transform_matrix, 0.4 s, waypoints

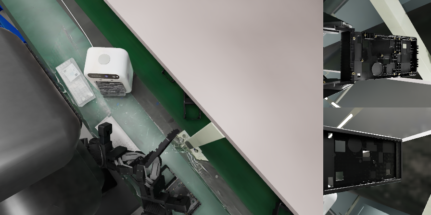R 153 -103 199, 43 78 46, 67 7 -74, 78. L 116 -95 167, 54 -74 41, -67 -7 74, 76. Camera 191 -128 841, 17 21 -96, 78 -63 0
right matrix: 0.608 0.667 0.431 0.153 -0.627 0.070 0.776 -0.103 0.488 -0.742 0.461 0.199; gripper: 0.078
left matrix: 0.518 -0.666 0.537 0.116 0.674 -0.069 -0.736 -0.095 0.527 0.743 0.413 0.167; gripper: 0.076

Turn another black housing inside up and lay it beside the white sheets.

right matrix: 0.604 0.669 0.433 0.124 -0.629 0.066 0.775 -0.156 0.489 -0.741 0.460 0.202; gripper: 0.100
left matrix: 0.535 -0.676 0.507 0.116 0.543 -0.185 -0.819 -0.073 0.647 0.714 0.268 0.154; gripper: 0.035
